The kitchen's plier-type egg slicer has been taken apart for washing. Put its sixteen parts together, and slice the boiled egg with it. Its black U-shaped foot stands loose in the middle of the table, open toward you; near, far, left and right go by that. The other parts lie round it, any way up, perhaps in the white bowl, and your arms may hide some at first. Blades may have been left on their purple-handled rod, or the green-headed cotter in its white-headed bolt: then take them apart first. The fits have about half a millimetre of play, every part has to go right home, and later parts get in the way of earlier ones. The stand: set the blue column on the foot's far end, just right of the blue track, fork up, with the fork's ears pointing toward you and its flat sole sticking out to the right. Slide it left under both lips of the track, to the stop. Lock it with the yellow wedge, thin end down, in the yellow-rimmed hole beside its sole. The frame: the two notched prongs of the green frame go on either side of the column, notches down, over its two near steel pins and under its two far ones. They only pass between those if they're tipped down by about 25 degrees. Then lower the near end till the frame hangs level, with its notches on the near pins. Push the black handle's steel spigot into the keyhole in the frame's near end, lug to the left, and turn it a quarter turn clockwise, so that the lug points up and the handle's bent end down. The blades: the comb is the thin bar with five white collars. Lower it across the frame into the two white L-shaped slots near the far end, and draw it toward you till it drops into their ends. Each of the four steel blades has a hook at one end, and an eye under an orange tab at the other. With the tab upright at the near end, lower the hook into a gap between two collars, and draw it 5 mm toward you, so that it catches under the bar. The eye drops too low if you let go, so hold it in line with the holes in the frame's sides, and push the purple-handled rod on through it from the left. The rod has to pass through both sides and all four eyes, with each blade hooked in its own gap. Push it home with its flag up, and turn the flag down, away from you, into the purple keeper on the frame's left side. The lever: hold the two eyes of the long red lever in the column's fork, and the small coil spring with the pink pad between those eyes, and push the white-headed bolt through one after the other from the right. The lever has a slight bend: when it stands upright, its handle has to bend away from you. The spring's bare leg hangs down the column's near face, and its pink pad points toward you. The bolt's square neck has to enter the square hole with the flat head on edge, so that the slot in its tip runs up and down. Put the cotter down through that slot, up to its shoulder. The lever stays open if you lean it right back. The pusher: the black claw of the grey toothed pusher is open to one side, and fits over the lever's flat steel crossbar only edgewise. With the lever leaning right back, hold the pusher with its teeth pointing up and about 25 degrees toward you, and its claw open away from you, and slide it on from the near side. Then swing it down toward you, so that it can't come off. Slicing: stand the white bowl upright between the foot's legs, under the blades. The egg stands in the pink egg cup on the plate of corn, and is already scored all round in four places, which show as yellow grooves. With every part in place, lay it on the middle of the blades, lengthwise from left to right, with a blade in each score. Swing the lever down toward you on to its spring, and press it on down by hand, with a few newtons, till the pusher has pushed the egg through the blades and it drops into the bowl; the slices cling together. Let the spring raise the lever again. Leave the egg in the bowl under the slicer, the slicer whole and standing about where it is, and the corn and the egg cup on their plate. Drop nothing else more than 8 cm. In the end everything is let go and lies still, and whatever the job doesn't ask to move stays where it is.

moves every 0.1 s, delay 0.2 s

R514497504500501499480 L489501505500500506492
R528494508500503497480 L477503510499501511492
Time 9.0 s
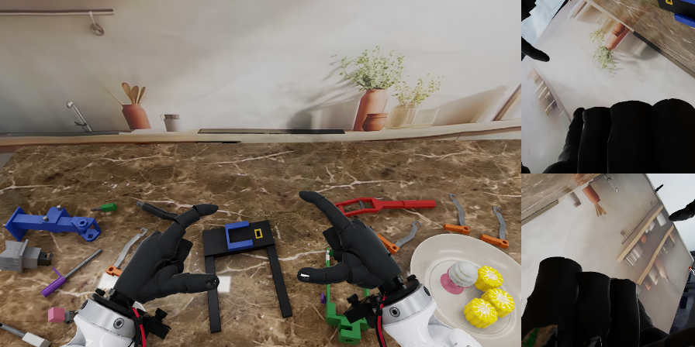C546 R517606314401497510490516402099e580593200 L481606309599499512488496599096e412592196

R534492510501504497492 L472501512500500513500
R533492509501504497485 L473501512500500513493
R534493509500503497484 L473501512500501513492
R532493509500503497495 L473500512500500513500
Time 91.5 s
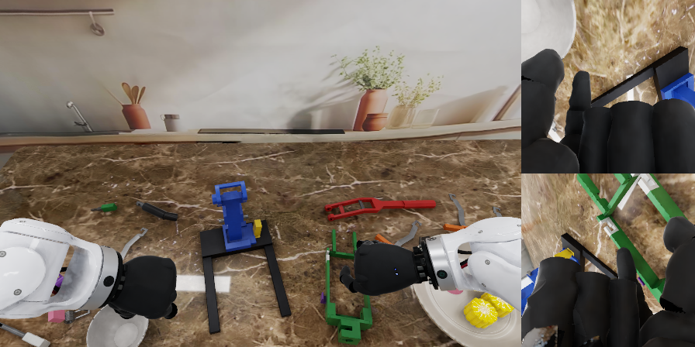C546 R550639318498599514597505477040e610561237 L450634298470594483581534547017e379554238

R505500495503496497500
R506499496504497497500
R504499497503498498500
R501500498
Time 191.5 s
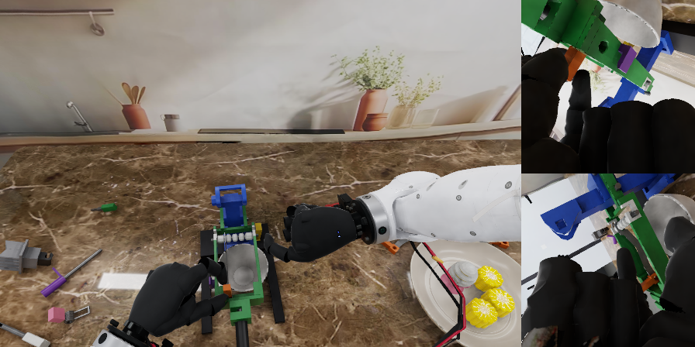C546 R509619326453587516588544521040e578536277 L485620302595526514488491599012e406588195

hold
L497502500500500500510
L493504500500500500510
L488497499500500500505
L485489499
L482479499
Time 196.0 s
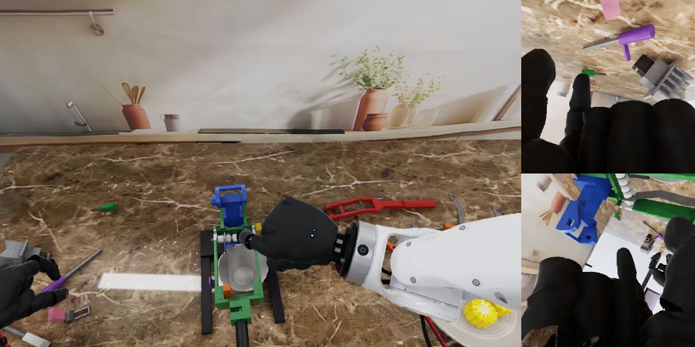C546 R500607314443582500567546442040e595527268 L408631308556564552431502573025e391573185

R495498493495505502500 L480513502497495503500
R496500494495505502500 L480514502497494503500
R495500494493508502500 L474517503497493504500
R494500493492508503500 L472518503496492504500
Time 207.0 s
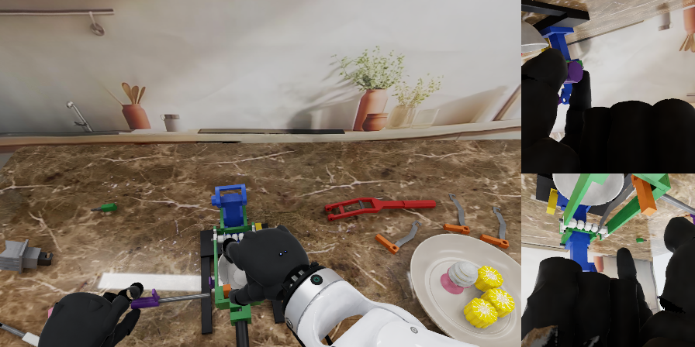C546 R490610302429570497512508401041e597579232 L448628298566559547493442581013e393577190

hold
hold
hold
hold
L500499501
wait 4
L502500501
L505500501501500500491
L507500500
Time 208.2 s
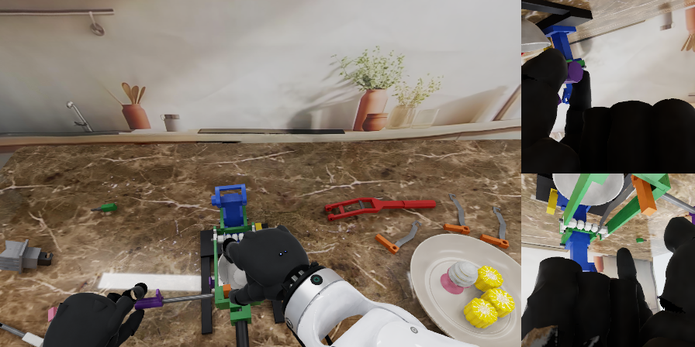C546 R490610302429570497512508401041e597579232 L450628298566559547493442581013e394577190

L507501500
L506501500
L506501501
L504501500
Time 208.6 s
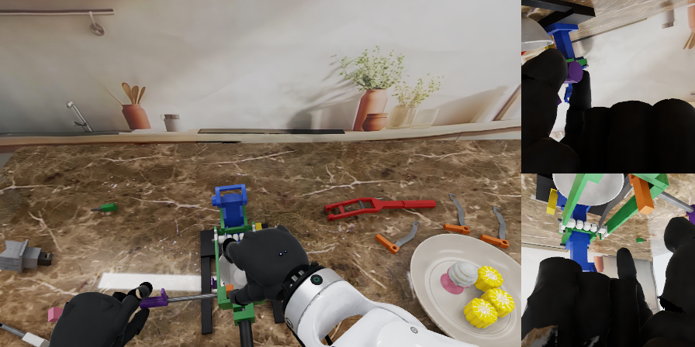C546 R490610302429570497512508401041e597579232 L452628298566558548494441581013e394578190

L502500500
hold
hold
R496509500501499500483 L501501499500499500491
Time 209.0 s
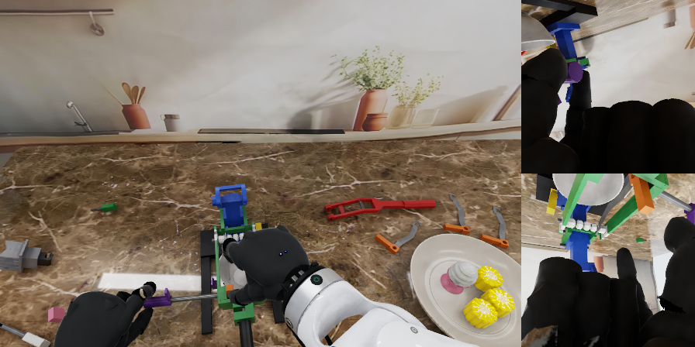C546 R490610302429570497512508401041e597579232 L453628299566558548493441581013e395579190

R494516499501498500483 L501501498500498500491
R496518498500498500495 L500501497
R496515499 L500501497500498500491
R496513499 L500501498
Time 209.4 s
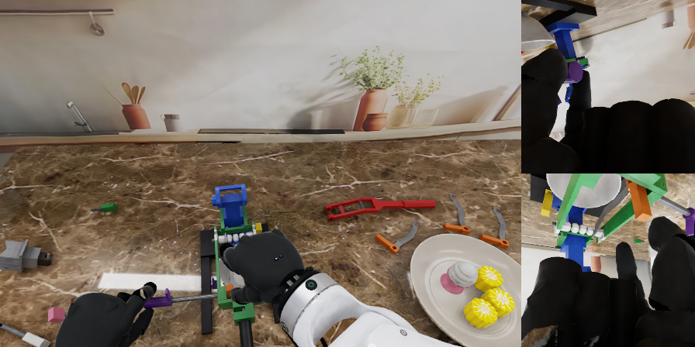C546 R489613302428570496514509401025e596580232 L453628298565558549492441581013e396579190

R496511499 L501501498
R497509500 L500501498500499499491
R498506500 L500501498
R498506499
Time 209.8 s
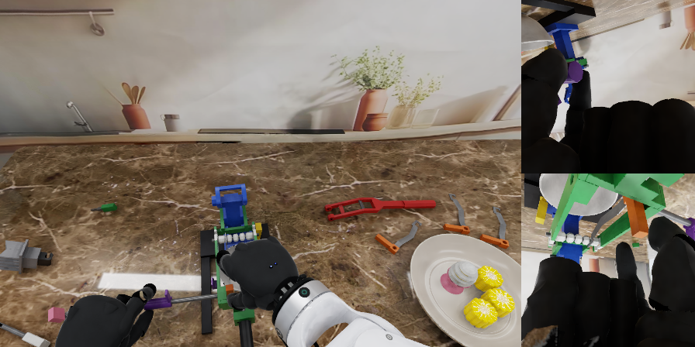C546 R487618302428570496514509401025e594582231 L453628298564558550491441580013e396579189

R498507500
R498509500
R498507500
R499504499
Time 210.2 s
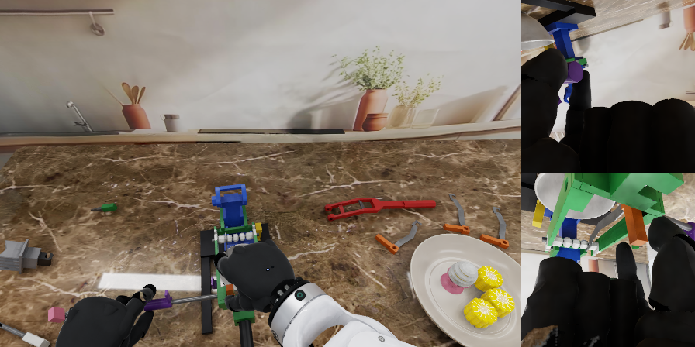C546 R486620302428570496514509401025e593583231 L454628297564558550490441580013e396579189

hold
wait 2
R498501500500500500487
R495500499500500500487
R496499499500500500495
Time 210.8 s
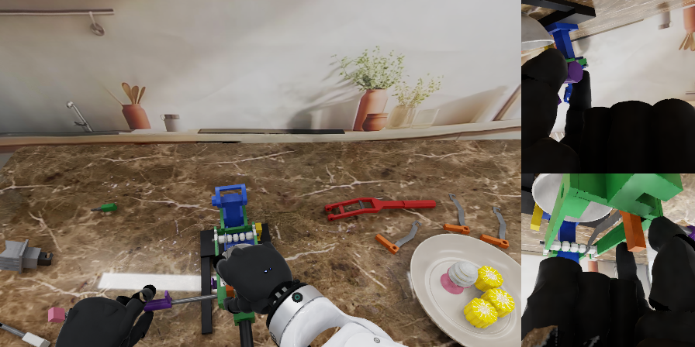C546 R485621302428570496515509401022e593583231 L453628297564558550490441580013e396579189

R498499500500500499490
R498499501500500499489
R498499500
hold
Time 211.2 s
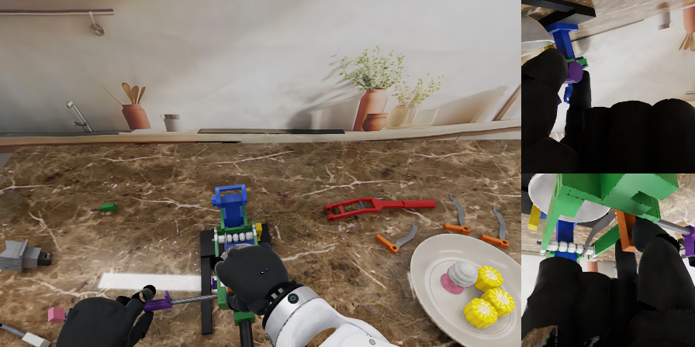C546 R484621301429570496514509401008e592584232 L453628297564558550490441580013e396579188

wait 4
R499497501497500500496
R498495502494500499496
R498493503495500499496
R499492503496500500496
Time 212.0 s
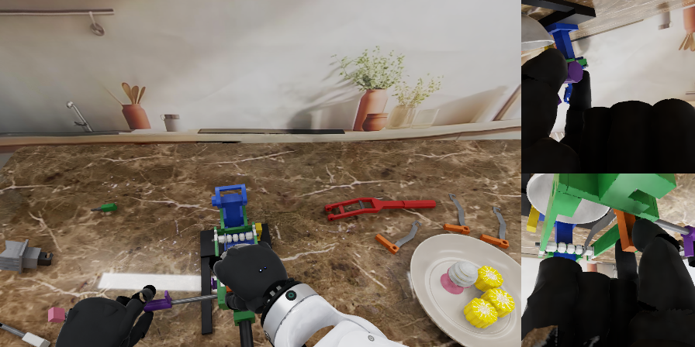C546 R484621301429570493515506401008e591584233 L453628297564558550490441580013e396579188

R499495502
R499496502
R500498500
hold
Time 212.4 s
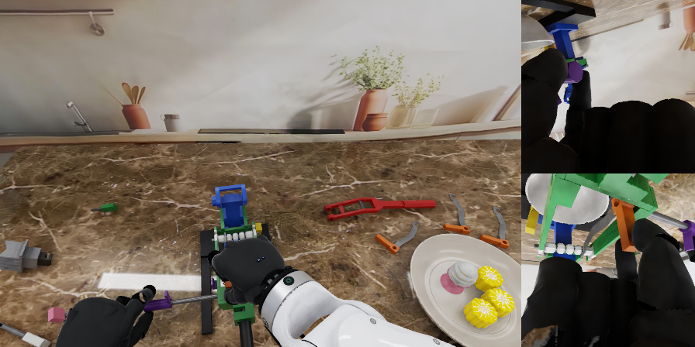C546 R484619302430570490515501401008e591583235 L453628297564558550490441580013e396579188

R500498501499501501496
R500498501497501502496
hold
hold
hold
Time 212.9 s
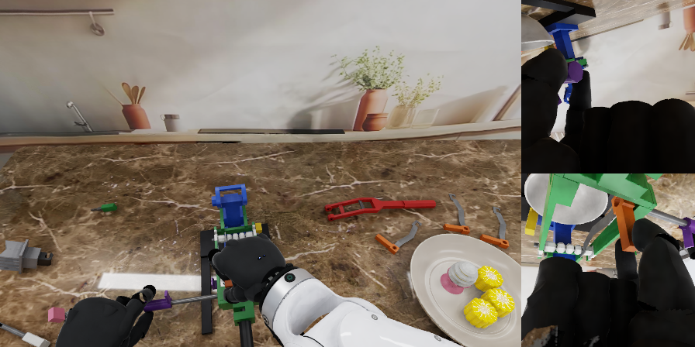C546 R484618302429569489514499401008e591583235 L453628297564558550490441580013e396579188

hold
L502499500
L504499501
L506499501
L506499501
L506499501
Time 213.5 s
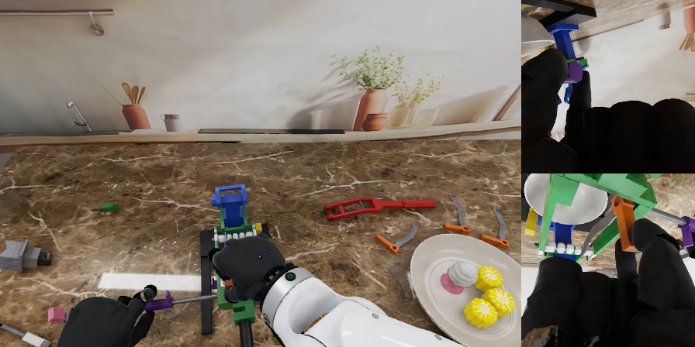C546 R484618302428569489514498401008e591583234 L454628297564558550490441580013e397580189

L506499501
L506499501
L505499500
L506499500
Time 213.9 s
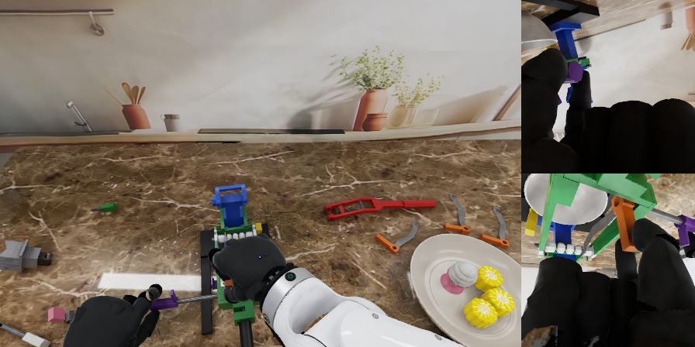C546 R484618302429569489514498401008e591583234 L456628298564558550490441580013e398581189

L506499501
L505499500
L502499500
hold
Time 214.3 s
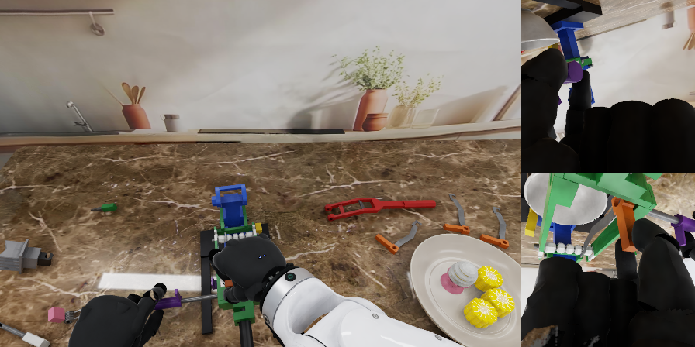C546 R484618302429569488514498401008e591583234 L458628298564558550490441580013e398581189

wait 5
R500500500500500500514
R500500500500500500510
R500500500500500500505
hold
hold
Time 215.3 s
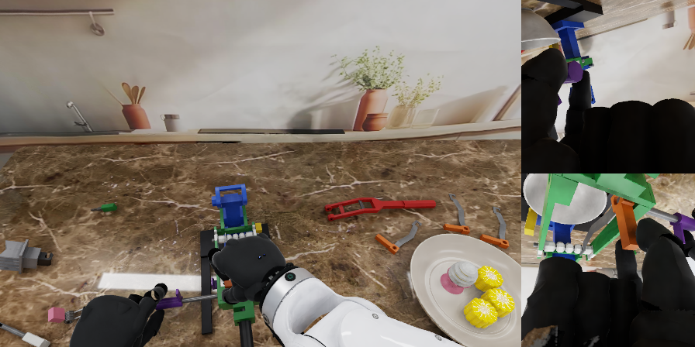C546 R483618302428569489514498401012e591583234 L458628298564558550490441580013e398581189

hold
R505497501500500500509
R511494501500500500509
R517479502500500500505
R519466502
R511473503
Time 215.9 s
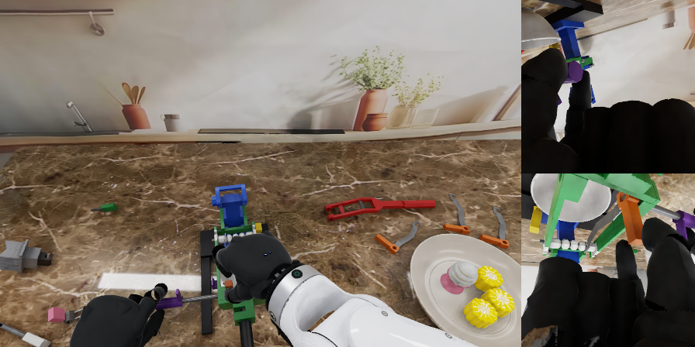C546 R486616302428569488514498401018e593582234 L458628298564558550490441580013e398581189

R504489502
hold
hold
hold
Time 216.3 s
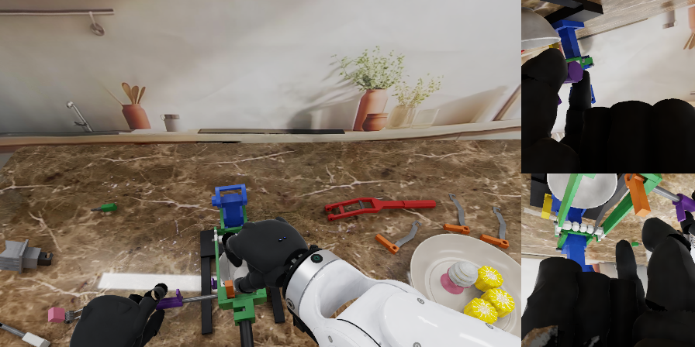C546 R490608303428569489514499401019e597579234 L458628298564558550490441580013e398581189

R513506507499505497500
R525511514498509494500
R529512516498510493500
R529511516498510493500
R530512516498511493500
R529512516498510493500
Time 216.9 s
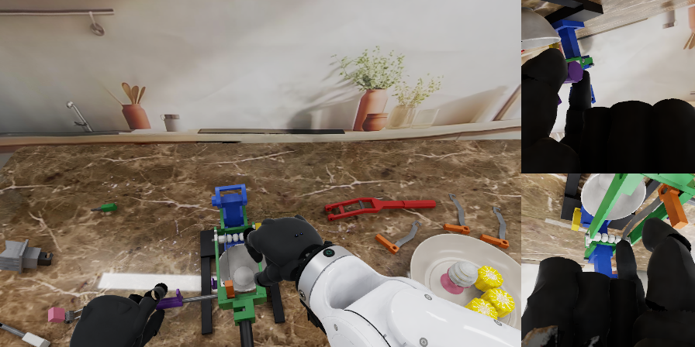C546 R499612307433574494502495400019e598577234 L458628298564558550490441580013e398581189

R529512516498510493500
R531511518498510493500
R529511517498510493500
R530511517498510493500
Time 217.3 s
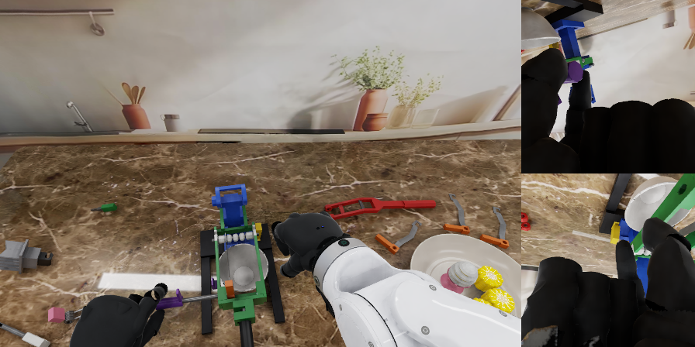C546 R511617313440580501487492401019e600576235 L458628298564558550490441580013e398581189

R530512516498510493500
R529512516498510493500
R529513516497510493500e495504502
R529513517497510493500e493506502
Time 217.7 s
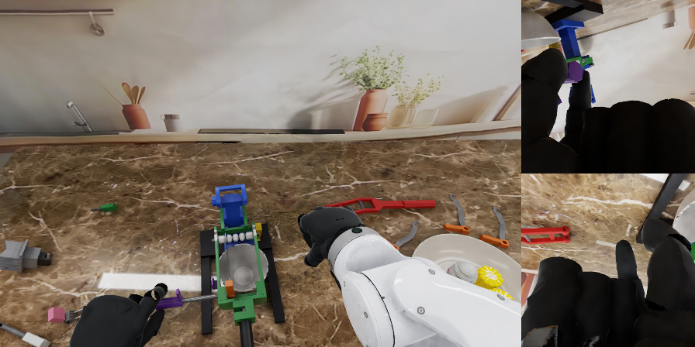C546 R523622320448585507472490404019e600575236 L458628298564558550490441580013e398581189

R528513515498510494500
R528513515498511493500
R529512516497511493500
R527511516497510494500
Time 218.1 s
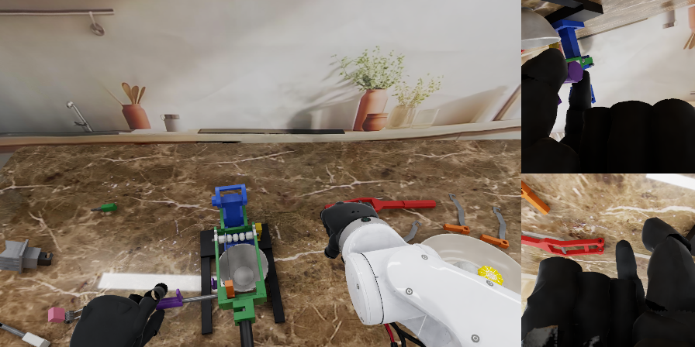C546 R535627326458590510457490410019e598576238 L458628298564558550490441580013e398581189

R529512517498510493500e489508503
R529513517498510492500e486510503
R528514513497510494500
R529513514497510494500
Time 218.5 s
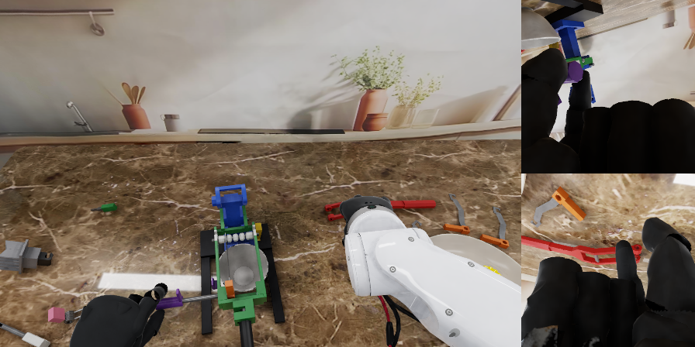C546 R546631333469594512444493418019e595577241 L458628298564558550490441580013e398581189

R530511517498510493500
R526511515498509494500e483508507
R516507509499506496500e485510501
R513508505498506498500
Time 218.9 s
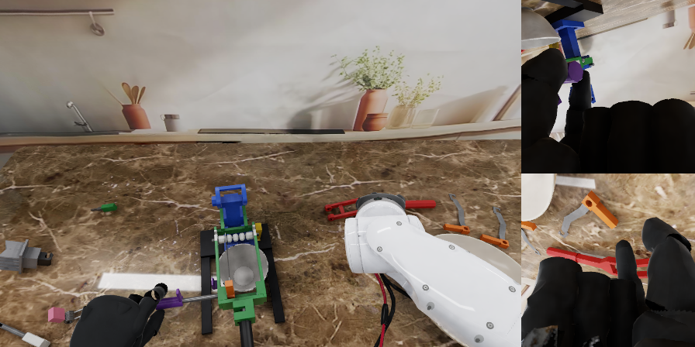C546 R558636338480597513433496426019e590578245 L458628298564558550490441580013e398581189

R514508506498505497500
R514506508499505496500
R511504507499504497500e487507501
R508504505499503498500e487509499
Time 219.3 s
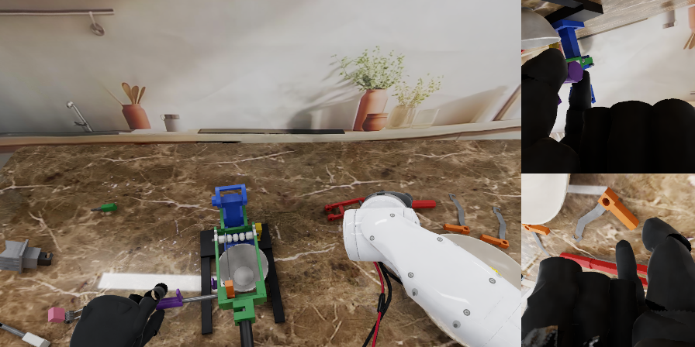C546 R564639341485598512427497432019e586580246 L458628298564558550490441580013e398581189

R507506502499503499500
R507505501499502499500
R506504503499502499500
R506502504499502498500e490505501
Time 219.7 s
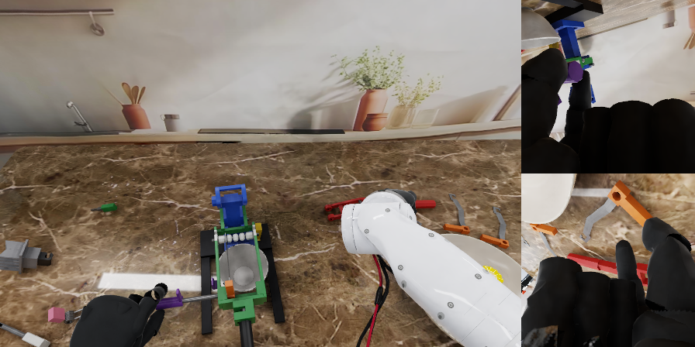C546 R567640343489599512424499435019e582582247 L458628298564558550490441580013e398581189

R505502504e489506499
R502504500
R501502499
hold
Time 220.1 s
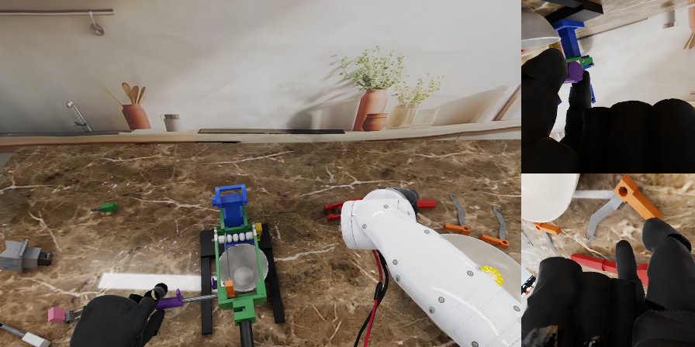C546 R569641345490599511423500437019e579583247 L458628298564558550490441580013e398581189

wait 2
R499507500499500500500
R499512500498500501500
R500512500497499501500
R501509501
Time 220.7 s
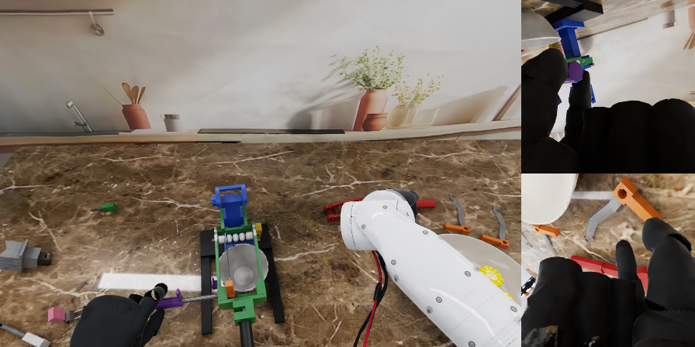C546 R569643345490599510423499437019e578584247 L458628298564558550490441580013e398581189

R500507502e491504500
R500507501499500500500e491504500
R500509499498500501500
R501509500498500501500
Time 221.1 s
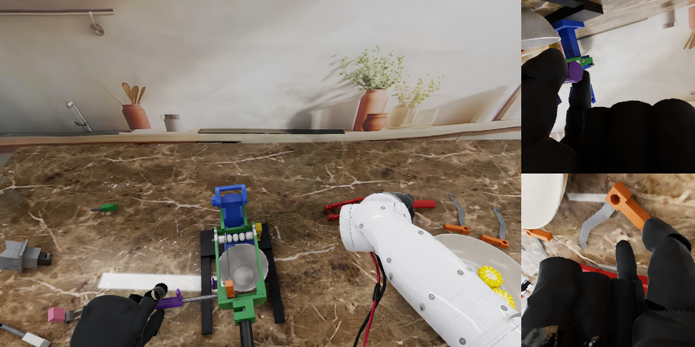C546 R569646345490599508423497436019e576585247 L458628298564558550490441580013e398581189

R500506500
hold
hold
hold
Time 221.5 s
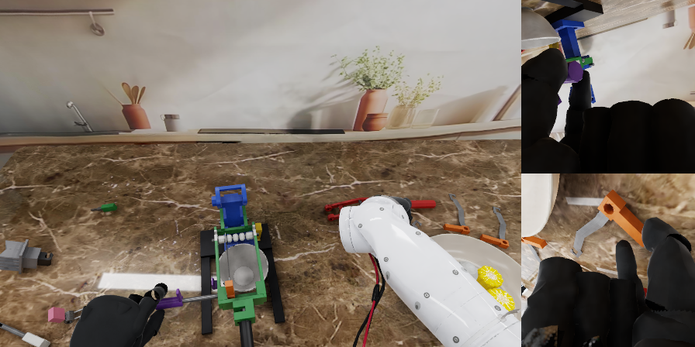C546 R569649345489599506423495436019e574585248 L458628298564558550490441580013e398581189

hold
R500502501
R500504501
R500505500
R500505500
R500504500
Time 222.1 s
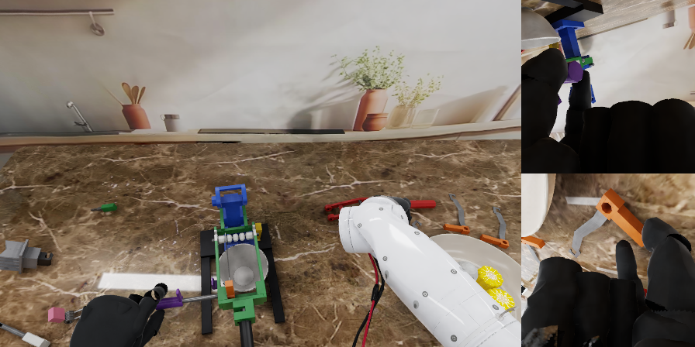C546 R569650345489599506423495436019e574585248 L458628298564558550490441580013e398581189

hold
hold
hold
R498502502500499500491
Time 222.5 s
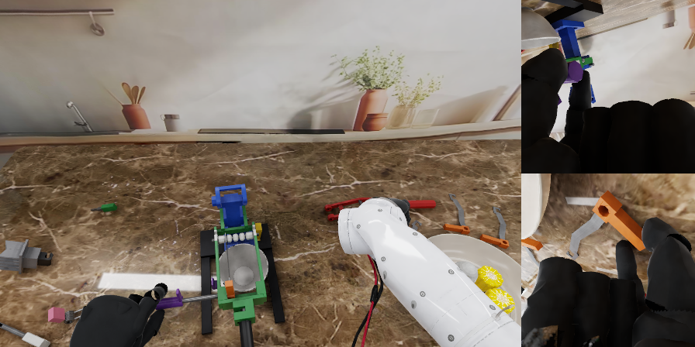C546 R569651345489599506423495436019e573585248 L458628298564558550490441580013e398581189

R497503504499499500491
R498503503499500499485
R499501502500500499489
hold
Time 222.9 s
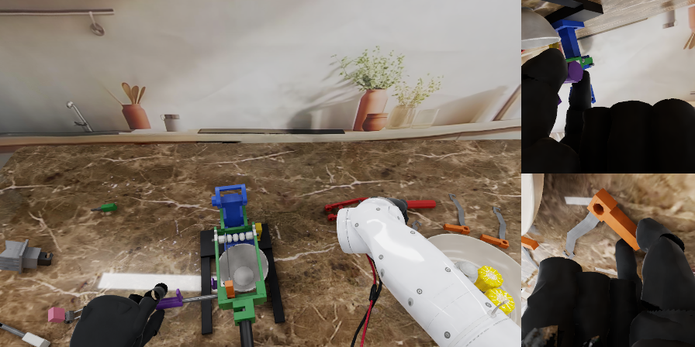C546 R568652346489599505424495435010e572585249 L458628298564558550490441580013e398581189

hold
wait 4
R499485499
R498469499500500501496
R490455497504496506496
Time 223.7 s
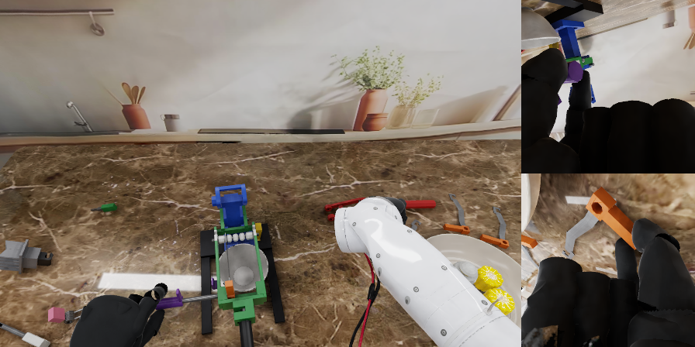C546 R568651346489599505424495436008e573585249 L458628298564558550490441580013e398581189

R482450493506494511496
R475453486506492515496
R472455485507491516496
R473463483507492517496
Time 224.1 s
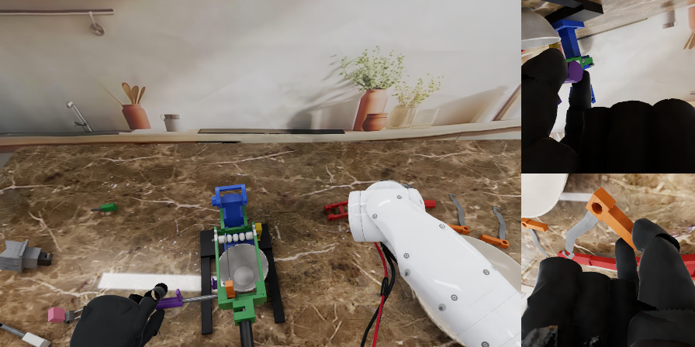C546 R563635344478597508428490431008e581584245 L458628298564558550490441580013e398581189

R473470483507492517496
R474479483507492516496
R473483483507491516496
R474486482506492517496
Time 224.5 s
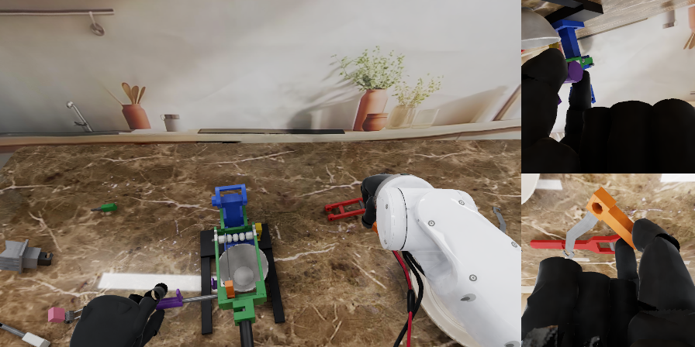C546 R550621337454588513441481422008e587585235 L458628298564558550490441580013e398581189

R475486483506492517496
R474487483506492516496
R473487483506492516496
R473487482506492517496
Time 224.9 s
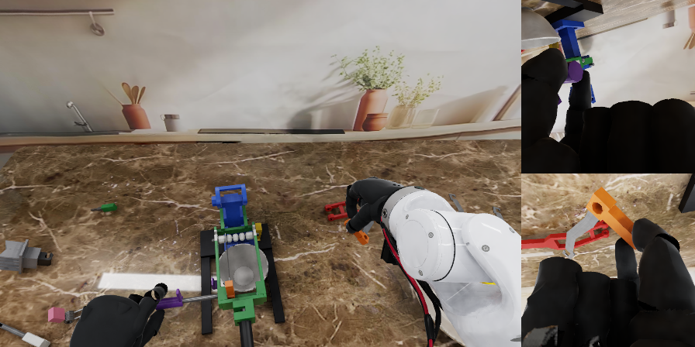C546 R539615331433573513457476413008e588589224 L458628298564558550490441580013e398581189

R474487483506492517496
R474487483506492517496
R474487483506493516496
R474488483506493516496
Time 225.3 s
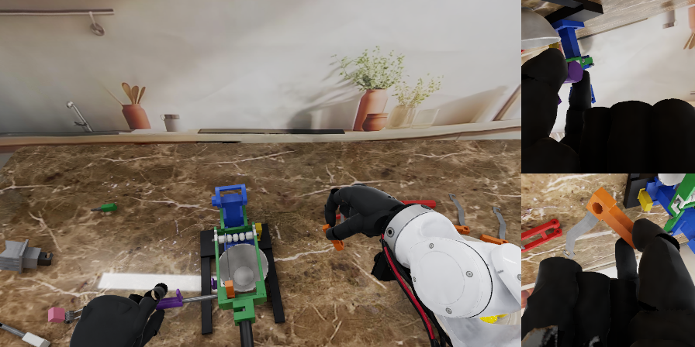C546 R527609324416553510474476406008e585591214 L458628298564558550490441580013e398581189

R473488483506492517496
R474488483506492517496
R474490484506492517496e494502488
R473495484506492516496e493502491
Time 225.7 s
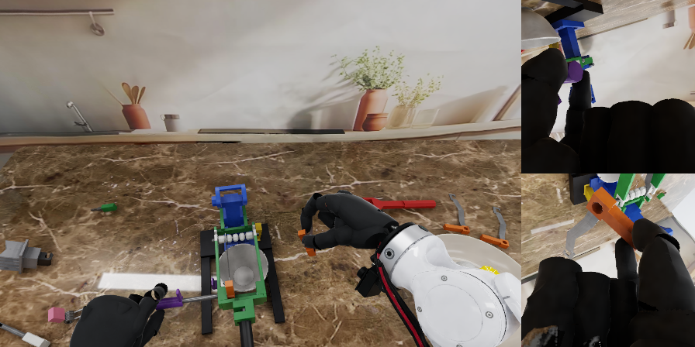C546 R515603318405530503491481402008e581593207 L458628298564558550490441580013e398581189

R472500483505492516496
R472508482505492517496
R474514484505492515496
R483514490502495509496
